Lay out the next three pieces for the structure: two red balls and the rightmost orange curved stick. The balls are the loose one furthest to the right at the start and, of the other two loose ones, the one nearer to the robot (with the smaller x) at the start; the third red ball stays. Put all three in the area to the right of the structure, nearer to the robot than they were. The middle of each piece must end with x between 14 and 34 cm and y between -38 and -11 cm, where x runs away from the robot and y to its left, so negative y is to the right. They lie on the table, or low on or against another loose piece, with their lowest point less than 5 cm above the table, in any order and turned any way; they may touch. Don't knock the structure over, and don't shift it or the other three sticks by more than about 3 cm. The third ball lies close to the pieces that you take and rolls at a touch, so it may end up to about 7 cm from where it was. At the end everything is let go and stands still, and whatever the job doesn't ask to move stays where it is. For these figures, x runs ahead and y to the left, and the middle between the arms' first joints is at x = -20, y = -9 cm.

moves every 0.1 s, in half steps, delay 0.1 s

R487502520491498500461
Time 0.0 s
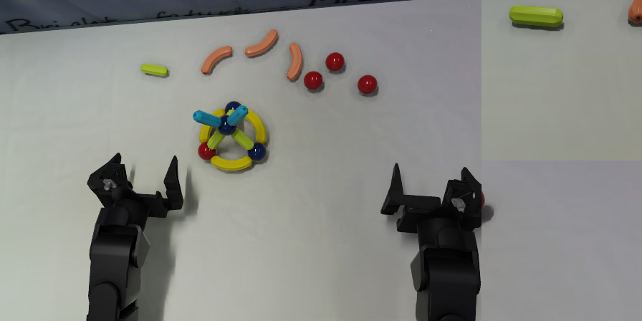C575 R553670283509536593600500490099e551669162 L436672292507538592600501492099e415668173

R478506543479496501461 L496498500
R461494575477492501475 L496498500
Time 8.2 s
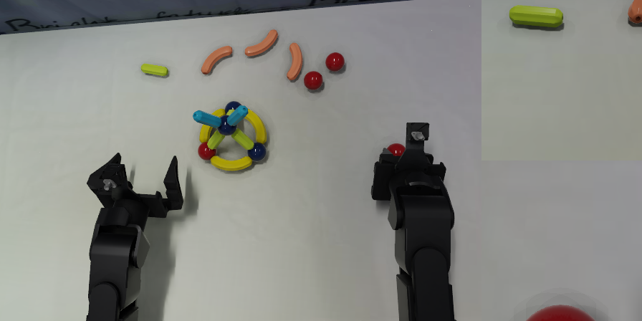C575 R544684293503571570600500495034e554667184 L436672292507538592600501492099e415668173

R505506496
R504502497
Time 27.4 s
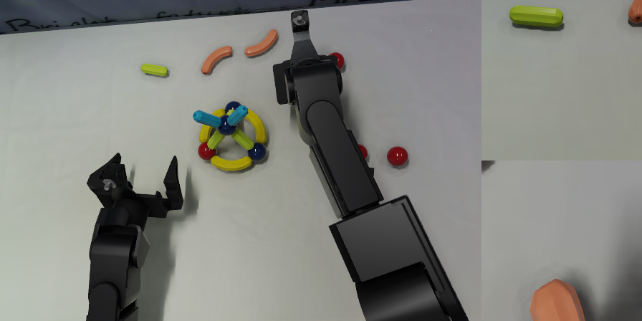C575 R504679328493586550599501512021e543643235 L436672292507538592600501492099e415668173

R525490434506496497490e553534449
R527490431506494497490
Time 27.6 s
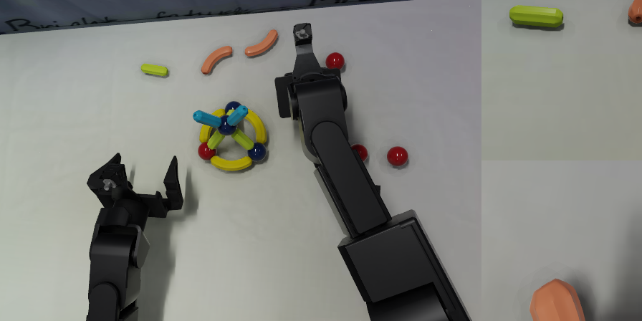C575 R505678322492586551599502513021e547647230 L436672292507538592600501492099e415668173

R521490434507496499490
R517494432505496498490
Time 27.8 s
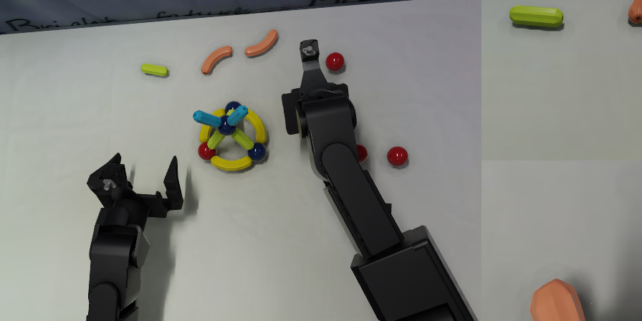C575 R507679315491585551599502514021e551650225 L436672292507538592600501492099e415668173

R520494436504498497490
R520494443
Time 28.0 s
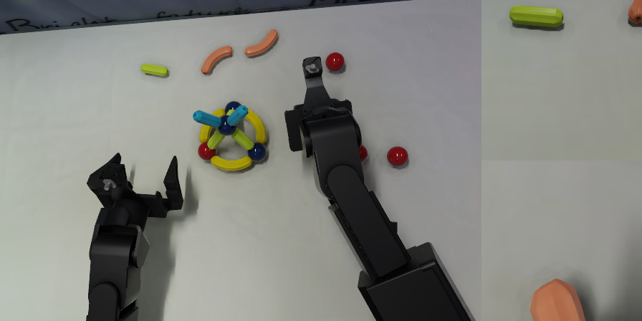C575 R508679308491586551599502515021e553653219 L436672292507538592600501492099e415668173

R517494459506498497490
R512506472506498497490
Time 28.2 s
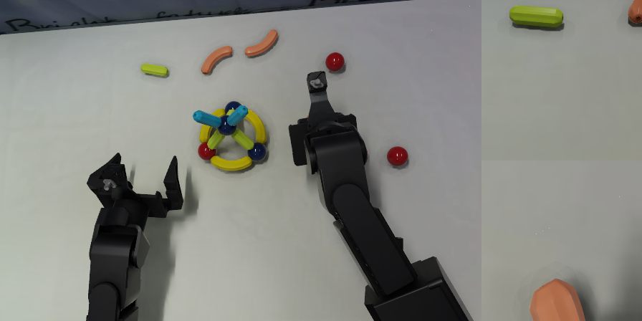C575 R509679303491585551599502515020e555655215 L436672292507538592600501492099e415668173

R510516480
R512522481
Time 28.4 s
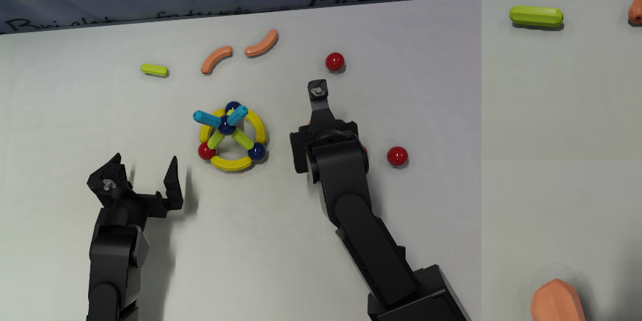C575 R510680301490585552599502516020e556657213 L436672292507538592600501492099e415668173

R515518485
R515514488e521500490
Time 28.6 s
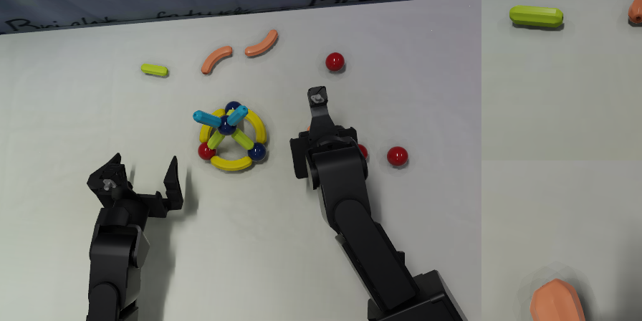C575 R510683300490585552599502516020e557657211 L436672292507538592600501492099e415668173

R514512489e520498492
R513512489
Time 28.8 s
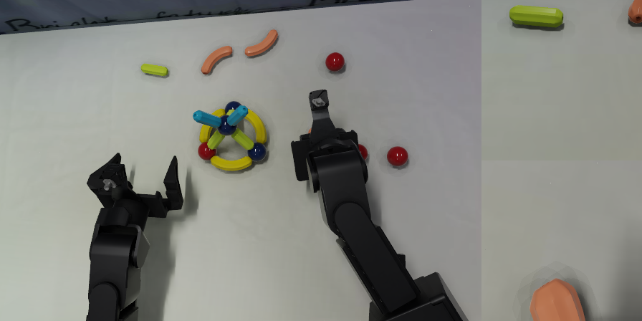C575 R510684299491585552599501515020e557657211 L436672292507538592600501492099e415668173

R508512488
R507514486
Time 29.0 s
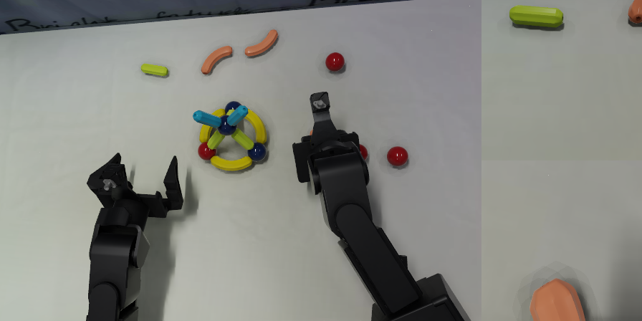C575 R511685299491585553599500516020e558657210 L436672292507538592600501492099e415668173

R509510487
R511504492
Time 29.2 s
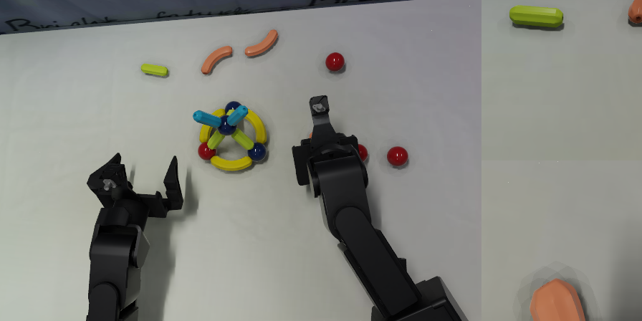C575 R511686298491585552599501516020e558658210 L436672292507538592600501492099e415668173

R511500497
R509500496
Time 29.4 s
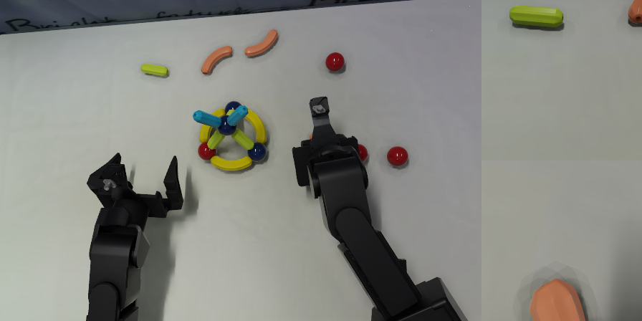C575 R511686298491585552599501516020e558658209 L436672292507538592600501492099e415668173

R509500496
R509500496
R507500495
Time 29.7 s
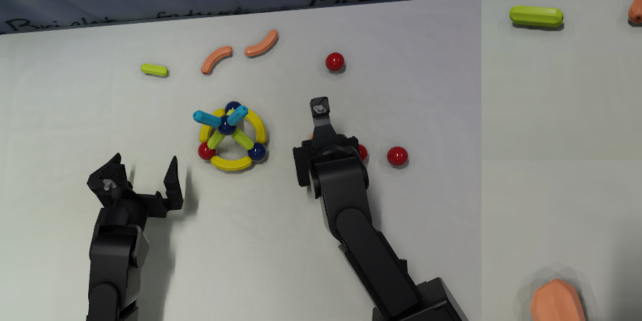C575 R511686298491585552599500516020e559658209 L436672292507538592600501492099e415668173

R502500496
hold
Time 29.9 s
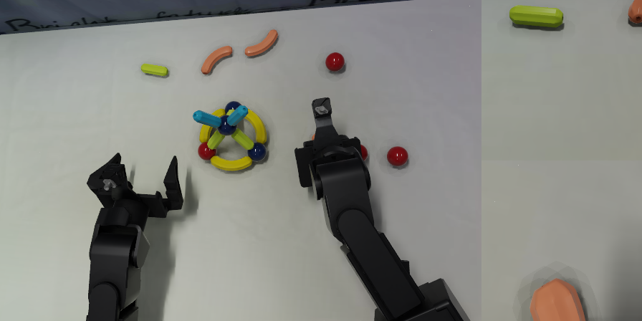C575 R512686297492585553599500516020e559658209 L436672292507538592600501492099e415668173

hold
R500500500500498500525
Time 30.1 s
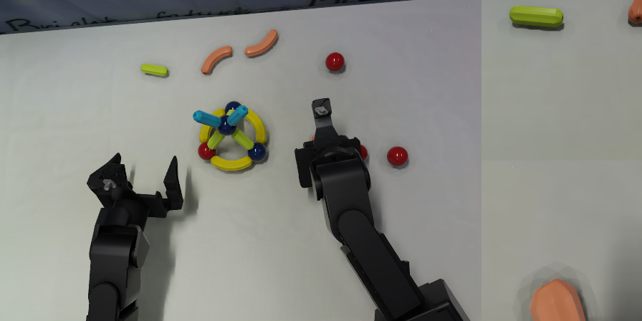C575 R512686297492585553599500516020e559658209 L436672292507538592600501492099e415668173

R502500501500498500525
R502500501500500500518
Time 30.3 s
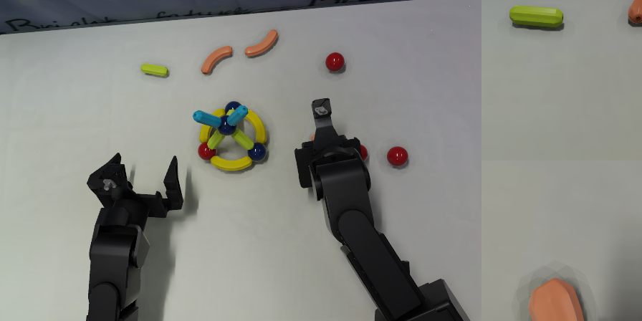C575 R512686297492585553599500516033e559658209 L436672292507538592600501492099e415668173

hold
hold
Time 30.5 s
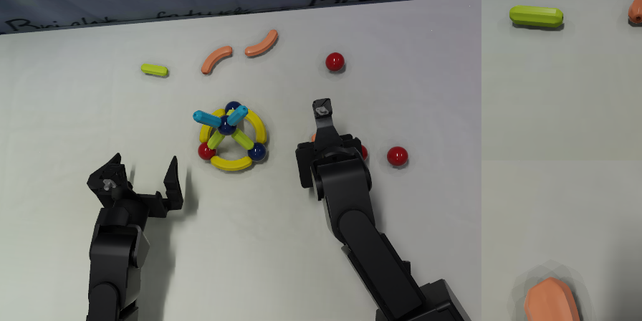C575 R512686297492585553599500516043e560658209 L436672292507538592600501492099e415668173

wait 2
R501478494
R502456488
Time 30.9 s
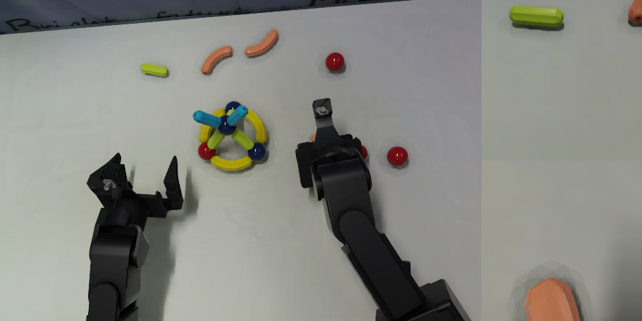C575 R512686297492585552599500516043e560658209 L436672292507538592600501492099e415668173

R505432478519500503500
R509424466534500504500
